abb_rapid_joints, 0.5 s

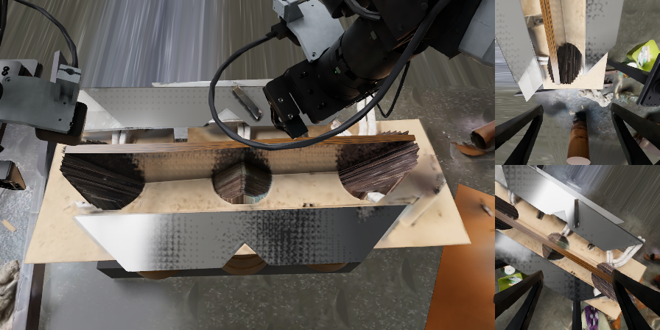R joints 32 101 95 -60 0 0, 352 -86 189, 33 21 -92, 54 -84 0, 97. L joints -10 93 90 -83 -1 80, 292 264 191, 7 1 -100, -100 0 -7, 98. Camera 58 6 547, 49 -2 -87, -3 -100 1
T_ROB_R: MoveAbsJ [32.4,101.5,94.8,-60.2,0.0,-0.2], vmax, fine, tool0;
T_ROB_R: g_MoveTo 97.0;
T_ROB_L: MoveAbsJ [-9.6,92.8,89.8,-83.3,-0.9,80.4], vmax, fine, tool0;
T_ROB_L: g_MoveTo 97.7;

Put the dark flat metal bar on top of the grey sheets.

Stop;
